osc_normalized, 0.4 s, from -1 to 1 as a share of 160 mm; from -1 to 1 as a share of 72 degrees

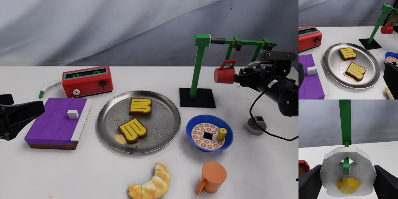R 531 -330 120, 94 -3 -34, -6 -99 -8, 60. L 283 235 241, 79 -52 -32, -47 -85 24, 99. Camera 17 -5 497, 73 0 -68, -1 -100 -1

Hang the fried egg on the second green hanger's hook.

[0.000, 0.002, 0.000, 0.001, 0.002, -0.001, 0.48, 0.008, -0.003, -0.018, -0.002, 0.010, 0.002, -0.91]
